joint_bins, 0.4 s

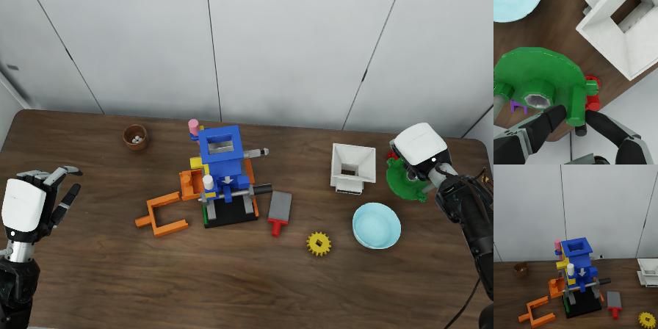R joints -54 -65 57 25 -37 -15 4, 570 -399 133, 27 -24 -93, 77 64 6, 17, tips -1 137 179, -6 172 175, -16 123 108, -30 128 112, -51 130 118. L joints 4 40 13 -27 35 -3 2, 407 321 248, 66 -46 -59, 54 -26 80, 20, tips 45 142 167, 43 180 163, 39 129 100, 54 131 101, 76 130 103. Camera 102 -56 1005, 44 4 -90, 8 -100 0

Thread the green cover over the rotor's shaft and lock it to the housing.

117 132 125 134 183 120 137 0 128 128 128 128 128 128 128 128 128 128 128 128 128 128 128 128 128 128 128 128 128 128 64 128 128 128 128 128 128 128 128 128 128 128 128 128 128 128
